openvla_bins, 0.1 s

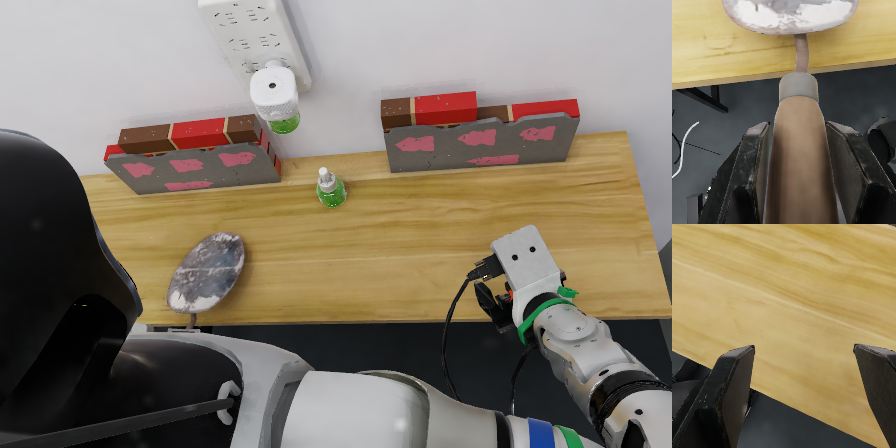R 206 66 636, -14 -28 95, 91 -41 1, 55. L -224 183 708, 23 -24 94, 97 4 -23, 31. Camera 717, -20 -44 -88

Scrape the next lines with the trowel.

128 128 128 128 128 128 179 128 124 130 128 128 128 0
